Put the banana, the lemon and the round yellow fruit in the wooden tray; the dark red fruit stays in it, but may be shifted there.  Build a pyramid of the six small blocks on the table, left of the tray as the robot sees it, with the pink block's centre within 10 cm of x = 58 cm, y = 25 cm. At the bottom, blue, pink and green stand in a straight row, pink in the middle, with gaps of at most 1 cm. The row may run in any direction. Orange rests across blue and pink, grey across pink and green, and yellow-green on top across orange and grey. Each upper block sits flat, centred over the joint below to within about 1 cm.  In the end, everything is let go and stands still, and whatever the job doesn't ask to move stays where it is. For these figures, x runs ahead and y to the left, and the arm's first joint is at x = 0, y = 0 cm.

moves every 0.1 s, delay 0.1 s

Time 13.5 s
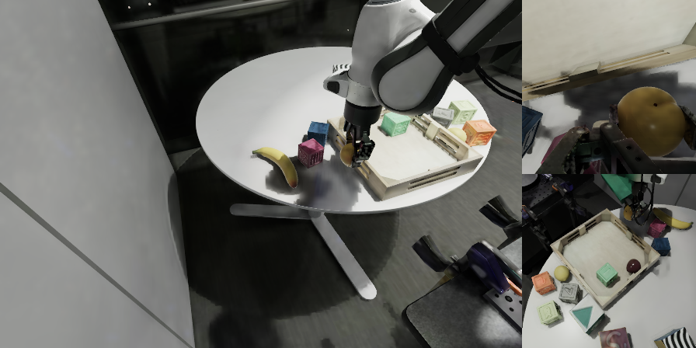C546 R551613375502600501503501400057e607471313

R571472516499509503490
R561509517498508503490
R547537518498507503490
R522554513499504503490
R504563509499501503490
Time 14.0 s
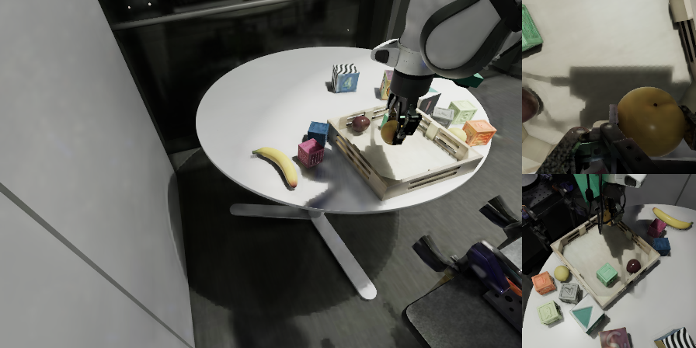C546 R575612381503600501492501400057e616466310

R494557505
R492547505
R493533508
R494522511
R494516510
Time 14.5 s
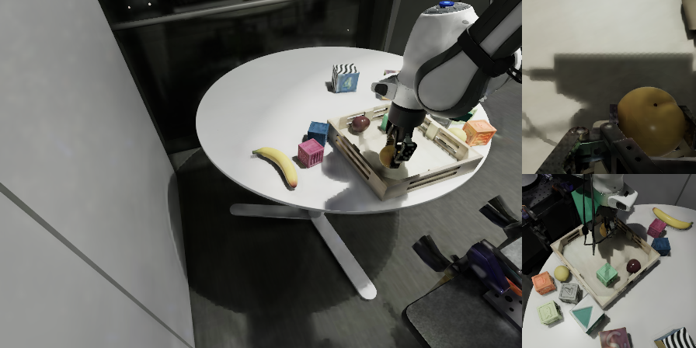C546 R575628379501600498492498400057e613473320

R494514508
R493511508
R494509508
R494507509
R495506509
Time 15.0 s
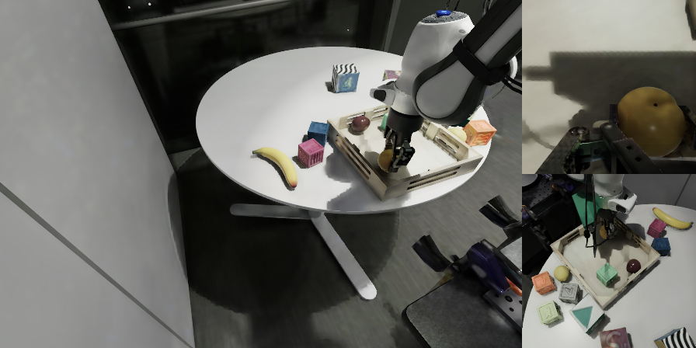C546 R575630379501600498493498400057e612474321

R495506509
R495506509
R495506508
R496505506
R497503504
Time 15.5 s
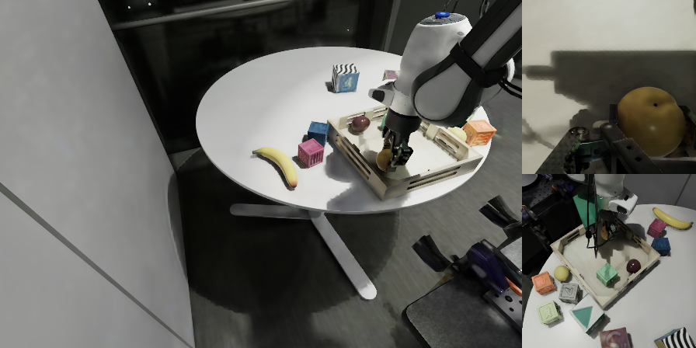C546 R574631380500600500493500400057e611475322

R499503502
R500503500
R501503499
R501503499
R501503499
R501503499500501500516
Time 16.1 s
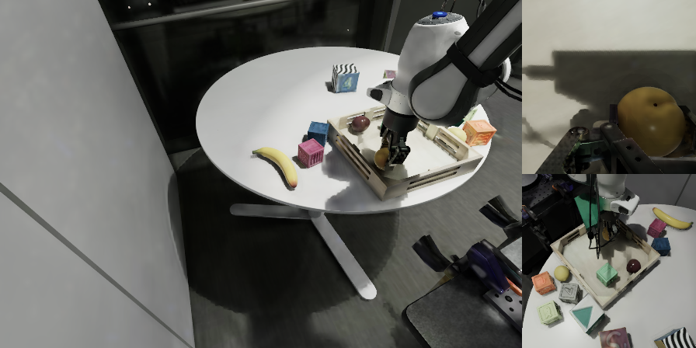C546 R573631381500600500493500400057e611476322

R501503499500501500516
R501503498500501500516
R501503498500500500511
hold
R500497500
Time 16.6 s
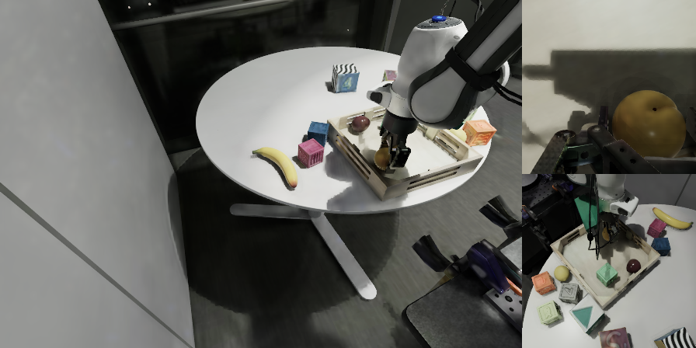C546 R574633381500600500493500400073e610476323

R500495500
R500495500
R501496499
R501496499
R501496498
R502484497500500500514
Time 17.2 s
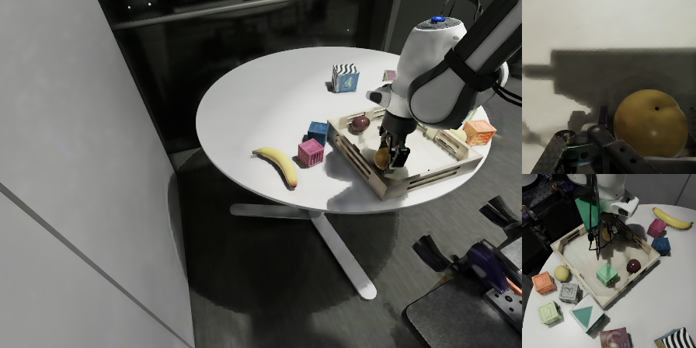C546 R573633381500600500493500400073e611476322

R502472496500500500514
R497453496499498500513
R491437495498496500500
R469441499498488500500
R450451505498481501500
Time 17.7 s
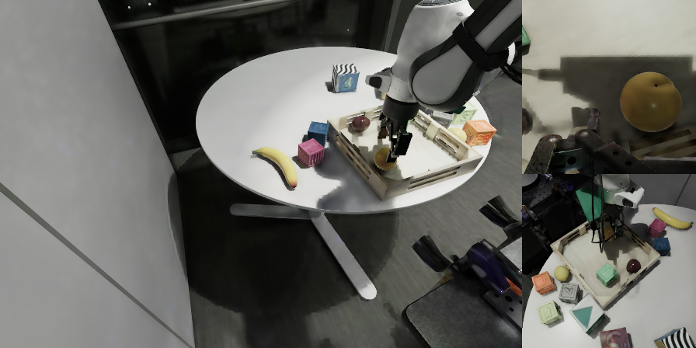C546 R570618383501600502497502400087e612472318

R432473513498473501500
R420493520497469500500
R416509525497467500500
R413520528497467500500
R420525526496471500500
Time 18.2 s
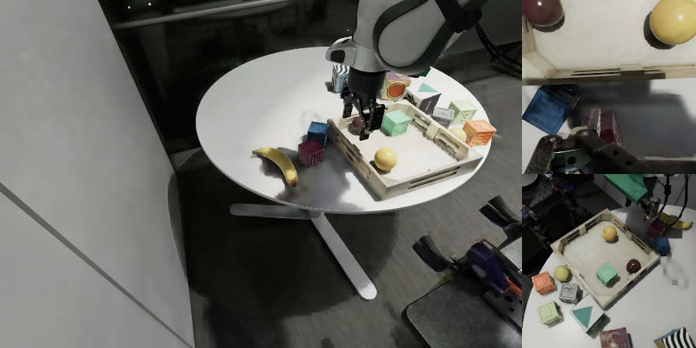C546 R543608388500600503532503405087e608473316

R428525523496476500500
R452520517496485500500
R472514512497491500500
R488509507497495500500
R496506503497496500500
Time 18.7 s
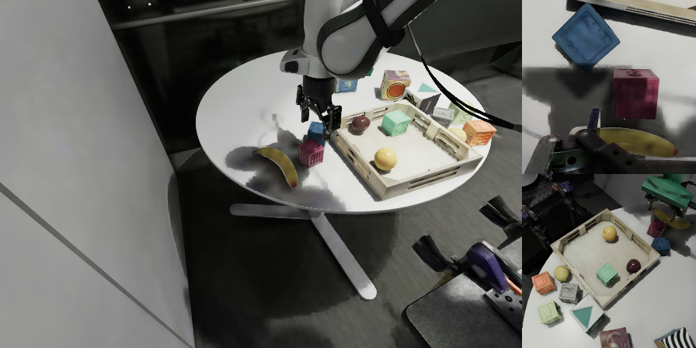C546 R526613394500600502549502413087e600483325

R498504501497497500500
R498505500497497500500
R498505500498498501500
R497506500
R498505500
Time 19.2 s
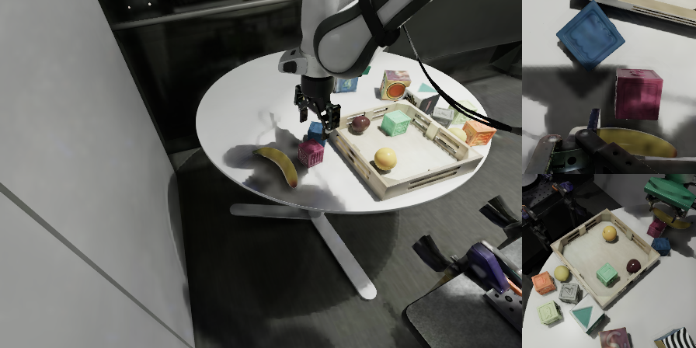C546 R526613394501600501551500414087e600484326

R499502500
R499500500
hold
R499498499
hold
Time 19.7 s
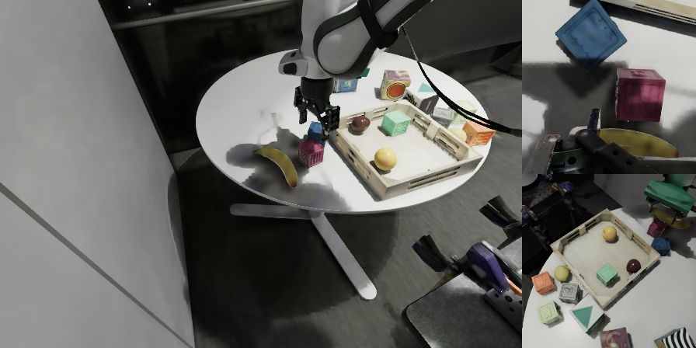C546 R526614394500600500551500414087e600486327

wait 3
R498509501500503500500
R495519502500505500500
R495534502500505500500
R494547504500504500500
R496549504
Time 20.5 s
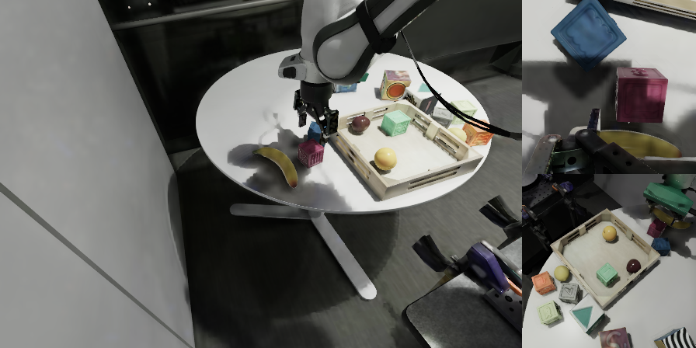C546 R525619393499600499549500413087e599488328

R498545504
R500533503502502498500
R502523501502502498500
R502512502503501498500
R502505503503501498500
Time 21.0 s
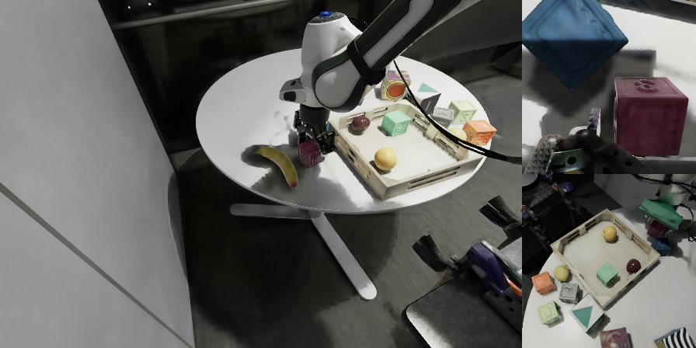C546 R525632392498600497548499412087e596495332

R502503504503501498500
R503502504503501497500
R503502503503501497500
R503502503503501497500
R502502502502501498500
